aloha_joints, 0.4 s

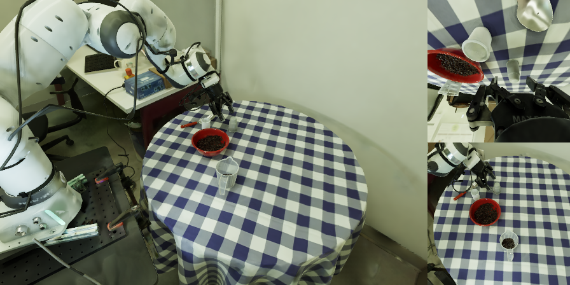R joints 18 58 2 -75 -48 123 118, 724 137 76, 21 -54 -82, 92 40 -3, 80. Camera 194 -562 672, 41 64 -65, 84 -54 0
[0.319, 1.014, 0.043, -1.315, -0.843, 2.151, 2.055, 0.91]

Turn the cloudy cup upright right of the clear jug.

[0.310, 1.137, 0.010, -1.223, -0.873, 2.223, 2.074, 0.91]
